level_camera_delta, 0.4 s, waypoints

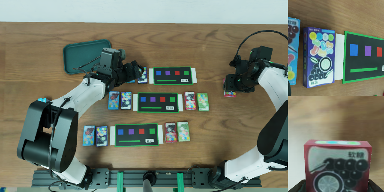R 381 731 300, 0 98 20, 100 1 -5, 46. L -34 704 355, 52 70 49, 78 -62 6, 80. Camera 799, 1 94 33, 100 -1 0

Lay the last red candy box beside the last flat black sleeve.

R454513546497497500498 L458462451504500515510
